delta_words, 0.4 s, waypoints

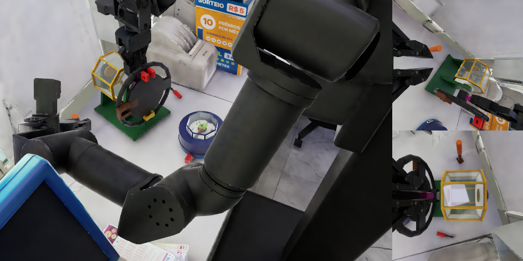R -177 654 756, -7 100 -4, 66 8 74, 14. L -315 687 597, 4 64 76, 100 0 -6, 22. Camera 847, 0 77 64, 100 0 0

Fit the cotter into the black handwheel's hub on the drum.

R left 1 down 11 tipaway 0 close 14 L right 0 open 1
